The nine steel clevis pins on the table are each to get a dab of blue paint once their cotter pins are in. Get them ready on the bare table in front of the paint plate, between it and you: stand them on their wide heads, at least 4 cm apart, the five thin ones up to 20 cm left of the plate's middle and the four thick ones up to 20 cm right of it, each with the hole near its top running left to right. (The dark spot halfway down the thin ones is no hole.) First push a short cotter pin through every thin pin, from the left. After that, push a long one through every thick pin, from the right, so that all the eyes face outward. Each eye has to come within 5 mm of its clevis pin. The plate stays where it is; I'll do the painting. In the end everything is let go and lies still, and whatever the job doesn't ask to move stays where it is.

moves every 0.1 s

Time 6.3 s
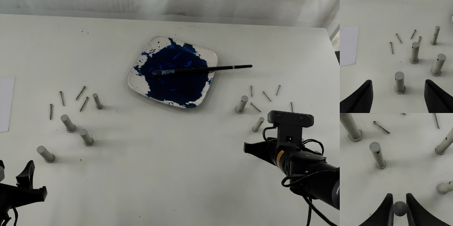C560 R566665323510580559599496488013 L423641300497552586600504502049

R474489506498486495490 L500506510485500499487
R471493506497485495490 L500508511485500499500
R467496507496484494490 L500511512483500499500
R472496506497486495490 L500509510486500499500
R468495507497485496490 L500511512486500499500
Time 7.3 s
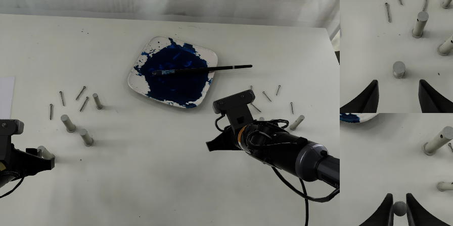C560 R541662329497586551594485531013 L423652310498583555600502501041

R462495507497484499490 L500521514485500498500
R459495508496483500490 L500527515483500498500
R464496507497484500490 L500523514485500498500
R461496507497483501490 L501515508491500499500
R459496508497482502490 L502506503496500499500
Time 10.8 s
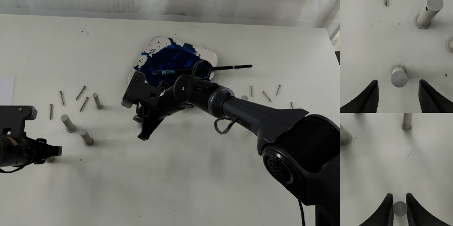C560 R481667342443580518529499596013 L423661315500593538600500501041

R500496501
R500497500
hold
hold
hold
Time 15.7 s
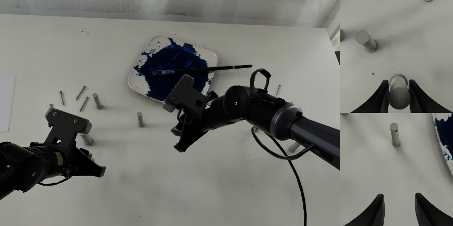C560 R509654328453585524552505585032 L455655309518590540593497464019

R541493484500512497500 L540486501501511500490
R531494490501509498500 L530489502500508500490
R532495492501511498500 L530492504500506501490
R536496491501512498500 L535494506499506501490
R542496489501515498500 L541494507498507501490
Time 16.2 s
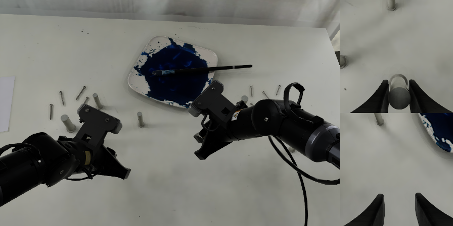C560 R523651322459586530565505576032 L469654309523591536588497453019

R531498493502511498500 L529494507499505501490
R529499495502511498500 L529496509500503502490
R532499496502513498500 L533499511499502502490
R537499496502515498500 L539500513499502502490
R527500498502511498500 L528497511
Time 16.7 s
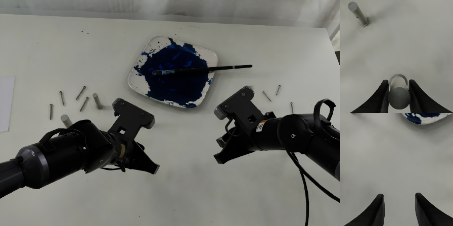C560 R535651319467587536578504562032 L484655312522592532586497449019

R526501499502510498500 L528499512
R529502499502512498500 L531501515500500502490
R534502499502515498500 L537503518
R525502500502511499500 L526500514
R524502501502511499500 L525501515501499501490
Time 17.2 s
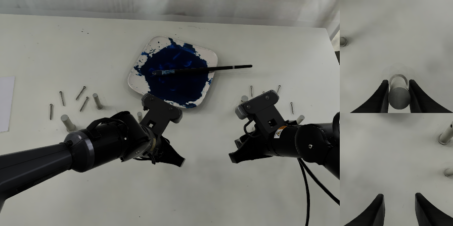C560 R546651318475588540588504548032 L496659317521593530586498449019

R527503501502512498500 L529503518501498501490
R532504501501514498500 L535505521502497501490
R523503502501510498500 L525501515
R525505503500511498500 L523506515
R529506503500514498500 L524511516502498500490
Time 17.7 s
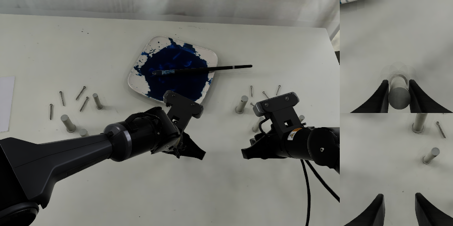C560 R556653318483589543595503532032 L507664322518593531587499451019

R530507502500514498500 L524512516502498500490
R535509504499516497500 L516505512
R539510506498519497500 L509496508
R530508505499514498500 L504491507503500498490
R529509505498514498500 L503491506
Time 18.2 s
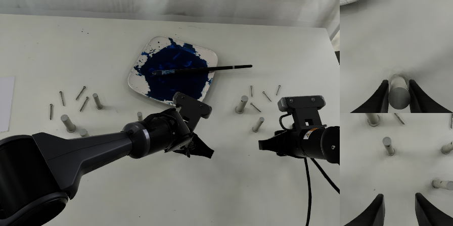C560 R569656319494591542600503508032 L512669324517594531588500452019

R529510506498513498500 L503491505
R530510507498514498500 L503491505
R520505507500508498500 L503492505
R516503507500506498500 L503492504
R515503506500506498500 L503493503
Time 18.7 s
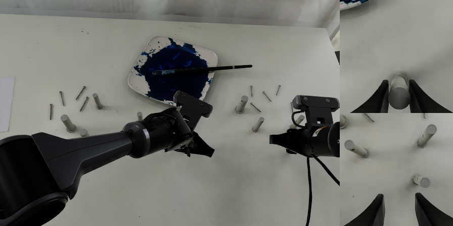C560 R578659320501593538600502492032 L512668325518593532588500452019

R516504506500506498500 L502495502
R515504505500505498500 L501497501
R513503505501504498500
R511502506501504498500
R511502506501504498500
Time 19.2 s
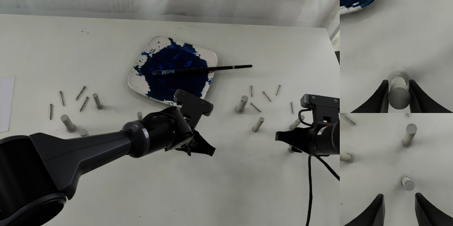C560 R582661321505593536599501484032 L512667325518593533588500452019

R511502506501503498500
R510501505501502498500
R507500505
R504500504
R503500504
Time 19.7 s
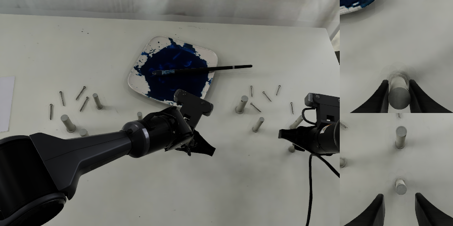C560 R585661321506594535598501480032 L512667325518593533588500452019

R502500504
R502500504
R502499503
R501499502
hold
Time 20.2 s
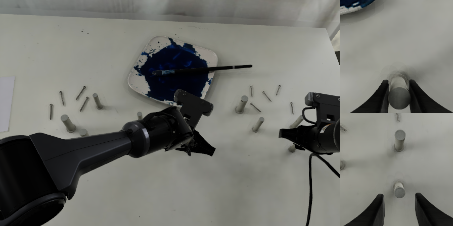C560 R585661322507593536598500481032 L512667325518593533588500452019

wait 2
R500507502 L500502500
R500512503 L500504500
R500514504 L500505500
R500512501 L499506500
R500512499 L498507499
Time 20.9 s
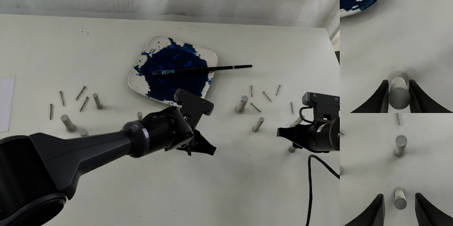C560 R586664325508592537598499481032 L513666326520592533588499452019

R500511498 L498509498
R500512498 L497510498
R500512498 L497510498
R500512498 L497511498
R500509498 L497511498
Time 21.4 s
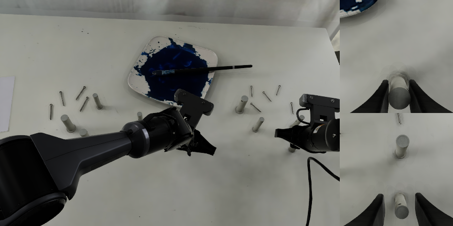C560 R586668326508592537598499481032 L513667326520592534588499452019

R500506497 L496510498
R500504496 L496510498
R500504496 L496509498
R500504495 L497509498
R500503495 L497507498
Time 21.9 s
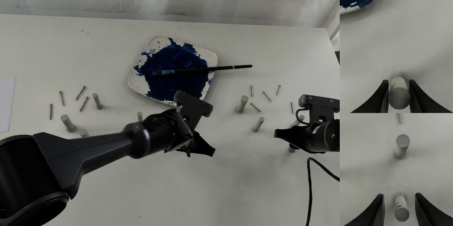C560 R586668326507593537598499481032 L513669326519592533588499452019

R500503496 L498504499
R500502498499501500474 L499502499499499501522
R500501499500501500474 L499502499499499501522
R500500499500500500487 L499502499499500501514
R499500499500500500494 L499502500
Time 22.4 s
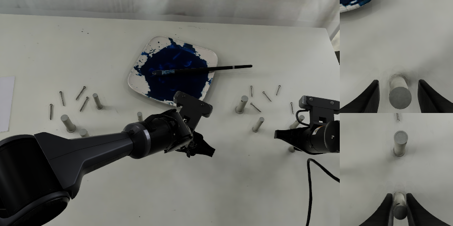C560 R586669325508593537598499480013 L513669326519592533588499452039

R499500499499500500494
R499500499500500500494
hold
hold
hold
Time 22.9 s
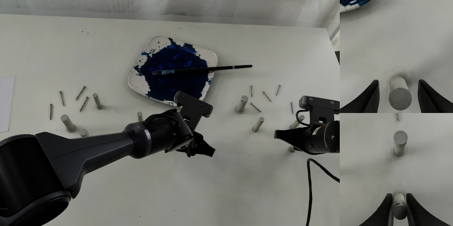C560 R586669325508593537598499480013 L513669326519593533588499452039

hold
hold
hold
R489483491502495500490 L494482490500501499500
R477465483505490499490 L489464482
R469465482505486499490 L481459477501503498500
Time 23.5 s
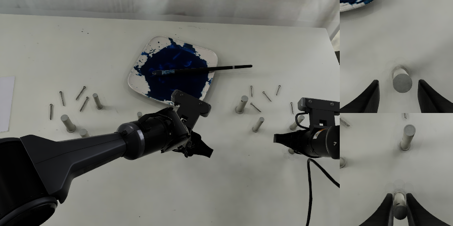C560 R582663321507592540599499487013 L510663323519592533587499451039

R467474485505485500490 L476462476502504497500
R468483487504485500490 L473469476502505497500
R477488492503489501490 L480479483501504498500
R477490494503489501490 L477482487501503498500
R474490494503488501490 L471482487502503497500
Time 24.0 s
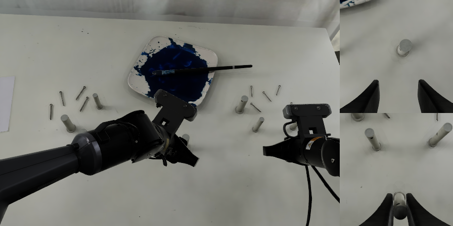C560 R571658316500590544600498505013 L501651315524591533584498446039

R470489494503486501490 L463481487502502497500
R477491496502489501490 L472485491502502497500
R476492496502489501490 L472486493503501496500
R473492496502487501490 L468486493504500495500
R470491495502486501490 L463484493505500495500
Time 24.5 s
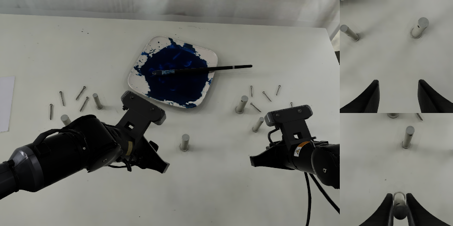C560 R561656314492589545597497523013 L487645311528590535583496444039

R477492497501489501490 L473487496505500495500
R476492498501489501490 L472488497505499495500
R473491498501488501490 L467489498506497495500
R468489499501486501490 L461489498507496495500
R474489501501489501490 L470491499507497496500
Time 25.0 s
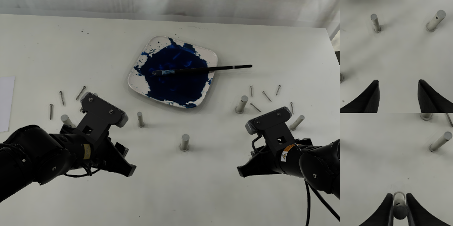C560 R552654311485589542592497540013 L472641309531586541584495446039

R473491501501489501490 L470493501507495496500
R471492501500487501490 L465493503508493496500
R467492500500486501490 L459493503509491496500
R472492501500489501490 L469494503508493497500
R471493501500489501490 L469496504508492498500
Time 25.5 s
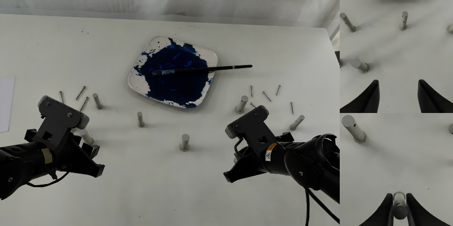C560 R542653310479590539584496555013 L458639309529581551589496454039

R468494501499488500490 L464497506508490499500
R464493501499486500490 L458498507508487500500
R470493501499489501490 L467498506507490500500
R468494501499488501490 L467500507505489500500
R464495501499487500490 L464501509505488501500
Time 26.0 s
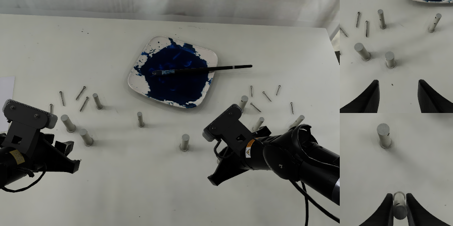C560 R531653309474591532573496568013 L443639311521578559595500468039

R459495502499486500490 L459503511504486502500
R467495502499489500490 L467502509504489501500
R465496503499489501490 L467504510502489501500
R460497503498488500490 L464507512499488502500
R454498503498486500490 L460509514498487502500
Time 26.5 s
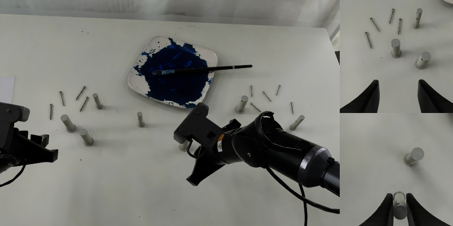C560 R517654310471592525560497580013 L429641315509578562599502484039

R462497502499489501490 L468507513499490502500
R462498503499490501490 L468507516498491501500
R459500505499490501490 L466510519497492500500
R454501506499488501490 L462512521496491500500
R463499504500491502490 L470510517497493501500
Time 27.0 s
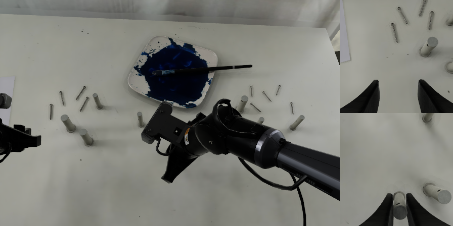C560 R504656312470593520548497588013 L417646320502583556600502494039

R464501506500491502490 L474514518496495500500
R461503508499492502490 L474518521495496499500
R459504510499492502490 L474521523494496499500
R465503508499493502490 L477517520495496499500
R472505507500495502490 L485509512498497500500
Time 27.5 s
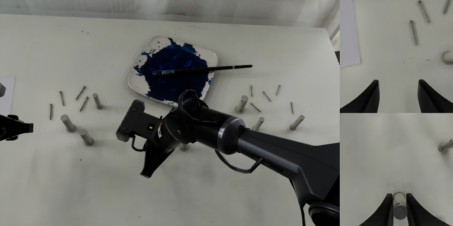C560 R490660316468593515537498593013 L407654328501588548600499499039

R478506507500496502490 L491503506
R481506506500497502490 L495501503
R483504506500498502490 L496500503
R484502506500499503490 L496499503
R484500506501499503490 L496499503
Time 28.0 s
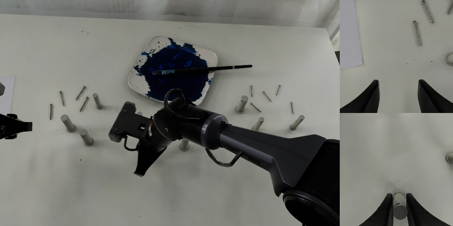C560 R486665318469594513535499594013 L406655329501588547600499500039

R485499506501499503490 L496499502
R485498506501499503490 L497499501
R485498506501499504490
R486497505501499504490
R488495504501499504490
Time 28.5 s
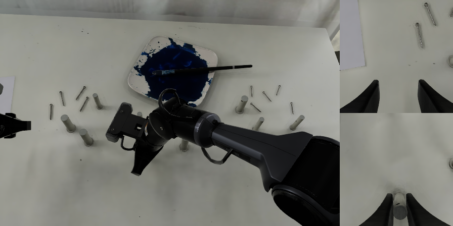C560 R484668318469594512534499594013 L406655329500588548600500501039

R489493504502499504490
R490492504502500504490
R490492504502500504490
R490492503501500503490
R492493503
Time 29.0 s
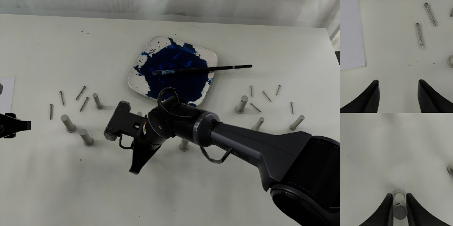C560 R482667319467594513533499594013 L406655329500588548600500501039

R495496501
hold
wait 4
R500503500
R500506500
R500508500
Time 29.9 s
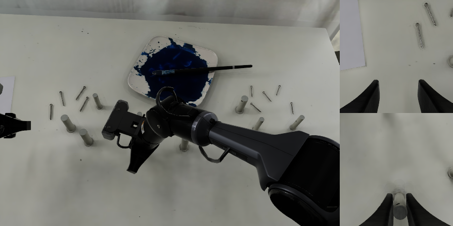C560 R481667320466593513533499594013 L406655329500588548600500501039

R500509500
R500507500
R501505500
R502503500
R502503499
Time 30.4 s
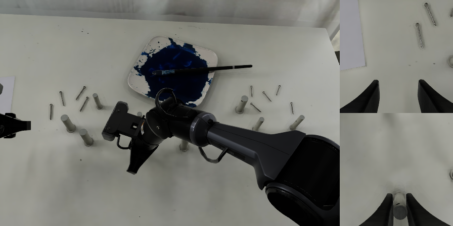C560 R481668320466593512533499594013 L406655329500588548600500501039

R502503499
R502503500
R501501500501500500521
R501501500500500500521
R501501499500500500515
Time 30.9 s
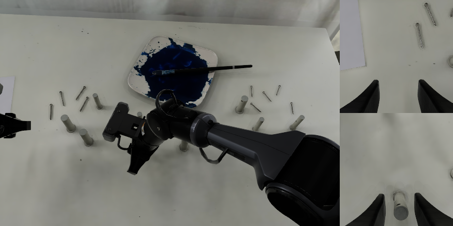C560 R481669320466593513533499594031 L406655329500588548600500501039

hold
hold
hold
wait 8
R512484497500502500500
R524467493501503500500
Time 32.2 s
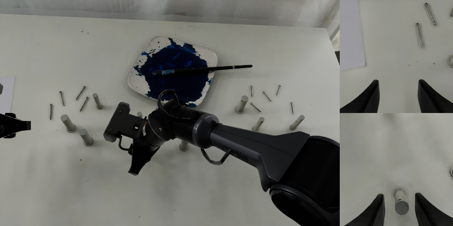C560 R482666319465593513533499594032 L406655329500588548600500501039

R541459489502507502500
R554461486502511502500
R556472488502512502500
R549479493503512502500
R543482496504512503500
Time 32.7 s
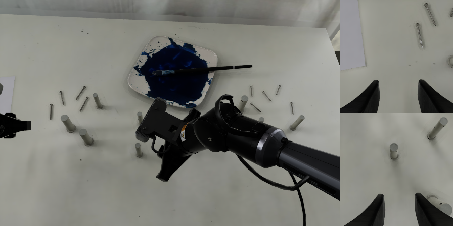C560 R501651312463590521545498589032 L406655329500588548600500501039

R532487499504509502500
R533489500504510503500
R537489501505511503500
R542487500506513504500
R532490501505511503500
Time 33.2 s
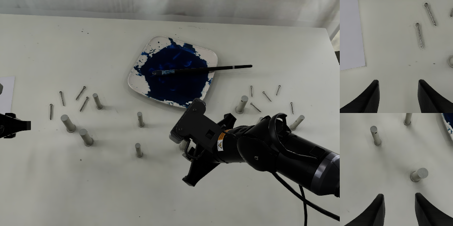C560 R515645310462587532557495582032 L406655329500588548600500501039

R533492503505512503500
R538493505505514504500
R540493505505515504500
R542495507505517504500
R544497509505519504500
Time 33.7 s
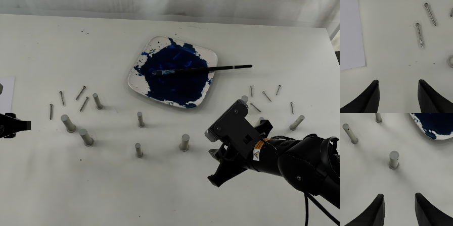C560 R530642310464581545572494569032 L406655329500588548600500501039

R538498509504517503500
R538501512503517502500
R540502514503519502500
R535503513502516501500
R535505514501517500500
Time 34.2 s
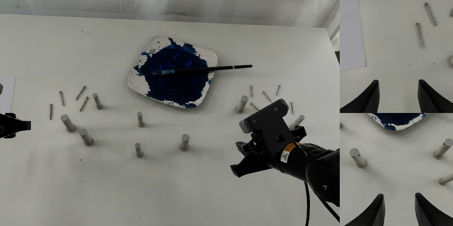C560 R545642314473578556587495549032 L406655329500588548600500501039

R538507516500519500500
R534507515500517500500
R534510516498517500500
R536513518497517500500
R534514517496516499500
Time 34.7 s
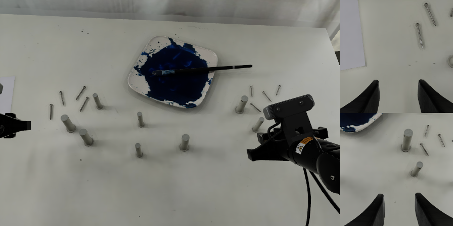C560 R558645319486579560596496527032 L406655329500588548600500501039

R534515519496516500500
R535516521495517500500
R535514523496517500500
R535514525496516500500
R537515525496516500500
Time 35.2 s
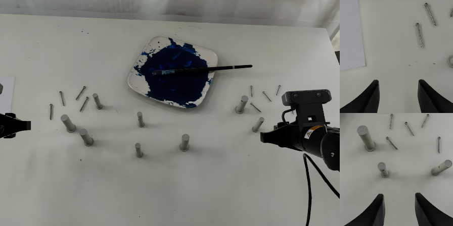C560 R571652326499583556600498505032 L406655329500588548600500501039

R537516525496515500500
R528512520497511500500
R524510518498509500500
R522510516498508500500
R522510515498508500500
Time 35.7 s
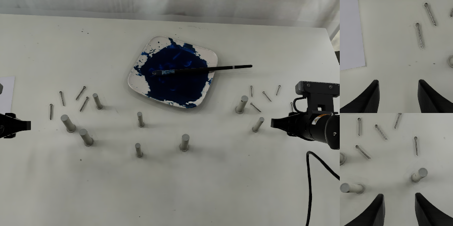C560 R581657333505586551600499491032 L406655329500588548600500501039

R519508513498507500500
R516507511499505500500
R514506509499504499500
R513505508499504499500
R512505508499504500500
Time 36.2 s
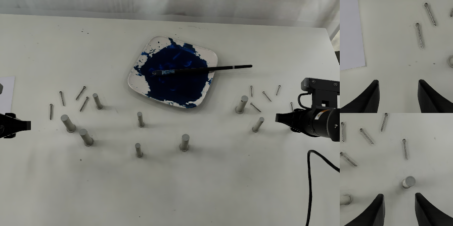C560 R586660336508587549599500484032 L406655329500588548600500501039

R512504508500504500500
R512504508500504500500
R510504507500503500500
R507502506
R506501504
